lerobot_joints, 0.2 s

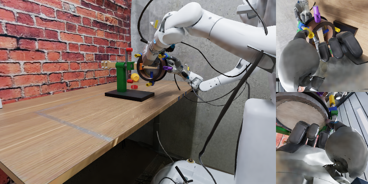R joints -72 -18 -17 -87 26 57 30, 376 -45 249, -5 97 22, -99 -1 -15, 0, tips -52 -161 220, -56 -165 222, -30 -140 134, -6 -137 139, 10 -146 127. L joints 86 31 -12 -151 -12 41 -30, 363 78 247, -15 -94 -30, 82 5 -57, 15, tips -56 158 215, -55 183 217, -28 153 120, -7 157 116, 12 161 110. Camera 28 820 242, 52 -83 -22, -85 -53 0
{"right_j1.pos": -72.0, "right_j2.pos": -18.1, "right_j3.pos": -17.2, "right_j4.pos": -87.0, "right_j5.pos": 25.5, "right_j6.pos": 57.1, "right_j7.pos": 29.6, "right_grip.pos": 0, "right_thumb_x.pos": -52.0, "right_thumb_y.pos": -161.4, "right_thumb_z.pos": 219.7, "right_index_x.pos": -56.0, "right_index_y.pos": -165.4, "right_index_z.pos": 221.9, "right_middle_x.pos": -29.6, "right_middle_y.pos": -139.7, "right_middle_z.pos": 134.5, "right_ring_x.pos": -6.0, "right_ring_y.pos": -137.0, "right_ring_z.pos": 139.4, "right_little_x.pos": 9.6, "right_little_y.pos": -146.5, "right_little_z.pos": 127.1, "left_j1.pos": 85.7, "left_j2.pos": 31.0, "left_j3.pos": -12.4, "left_j4.pos": -150.7, "left_j5.pos": -12.5, "left_j6.pos": 41.4, "left_j7.pos": -29.7, "left_grip.pos": 16, "left_thumb_x.pos": -55.6, "left_thumb_y.pos": 158.1, "left_thumb_z.pos": 215.4, "left_index_x.pos": -55.5, "left_index_y.pos": 183.4, "left_index_z.pos": 216.8, "left_middle_x.pos": -28.0, "left_middle_y.pos": 153.2, "left_middle_z.pos": 119.8, "left_ring_x.pos": -7.5, "left_ring_y.pos": 157.1, "left_ring_z.pos": 116.2, "left_little_x.pos": 11.9, "left_little_y.pos": 161.2, "left_little_z.pos": 110.0}

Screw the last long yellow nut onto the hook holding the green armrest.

{"right_j1.pos": -72.0, "right_j2.pos": -18.1, "right_j3.pos": -17.2, "right_j4.pos": -87.0, "right_j5.pos": 25.5, "right_j6.pos": 57.1, "right_j7.pos": 29.6, "right_grip.pos": 0, "right_thumb_x.pos": -52.4, "right_thumb_y.pos": -161.1, "right_thumb_z.pos": 219.9, "right_index_x.pos": -55.7, "right_index_y.pos": -164.5, "right_index_z.pos": 221.5, "right_middle_x.pos": -29.6, "right_middle_y.pos": -139.8, "right_middle_z.pos": 134.2, "right_ring_x.pos": -6.0, "right_ring_y.pos": -137.0, "right_ring_z.pos": 139.4, "right_little_x.pos": 9.6, "right_little_y.pos": -146.5, "right_little_z.pos": 127.1, "left_j1.pos": 85.3, "left_j2.pos": 31.1, "left_j3.pos": -11.8, "left_j4.pos": -151.0, "left_j5.pos": -12.5, "left_j6.pos": 42.0, "left_j7.pos": -29.3, "left_grip.pos": 0, "left_thumb_x.pos": -55.7, "left_thumb_y.pos": 157.8, "left_thumb_z.pos": 215.5, "left_index_x.pos": -55.5, "left_index_y.pos": 183.3, "left_index_z.pos": 216.8, "left_middle_x.pos": -28.0, "left_middle_y.pos": 153.3, "left_middle_z.pos": 119.7, "left_ring_x.pos": -7.5, "left_ring_y.pos": 157.0, "left_ring_z.pos": 116.3, "left_little_x.pos": 11.9, "left_little_y.pos": 161.2, "left_little_z.pos": 110.0}
